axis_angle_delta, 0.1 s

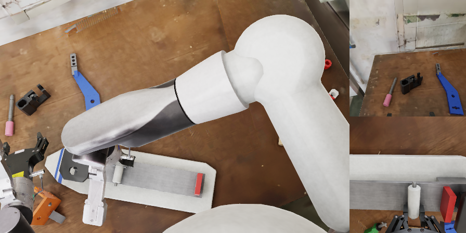R 342 62 87, -1 -3 -100, 58 81 -3, 19. L 465 238 155, 81 -11 -58, -14 -99 -1, 69. Camera 154 5 979, 25 -12 -96, -44 -90 0

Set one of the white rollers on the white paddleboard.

right position: 0.0 0.0 -0.1; rotation: -1.00 0.06 -0.04 0.4; gripper: 1.8
